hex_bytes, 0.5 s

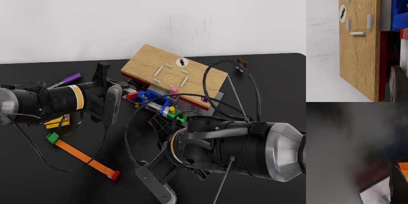R 23 477 256, -15 88 45, -66 -43 61, 13. L -89 470 418, 64 47 60, -24 87 -42, 11. Camera 567, -2 78 62, 100 3 0

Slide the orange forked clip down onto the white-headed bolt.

7178D975261B90FBBEFFF800800800800800800FFF
